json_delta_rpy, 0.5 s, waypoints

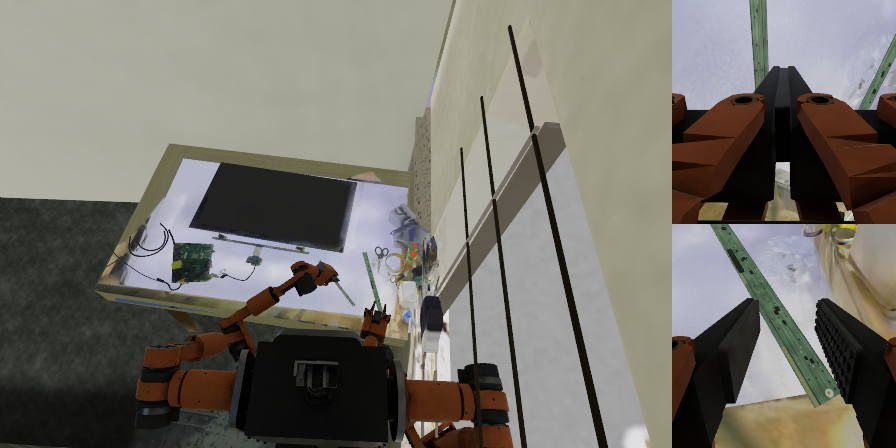R 397 -187 29, 80 -20 -56, -24 -97 1, 34. L 495 -13 51, 29 -36 -89, 55 -69 46, 0. Camera -130 -39 1408, 55 2 -84, 4 -100 0

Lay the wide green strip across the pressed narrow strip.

{"right": {"position": {"x": 0.1, "y": -0.3, "z": -10.8}, "rotation": {"roll": 0.6, "pitch": 1.5, "yaw": -0.7}, "grip": 0.49}, "left": {"position": {"x": 0.7, "y": -1.8, "z": 1.9}, "rotation": {"roll": -0.2, "pitch": -0.2, "yaw": -0.1}}}
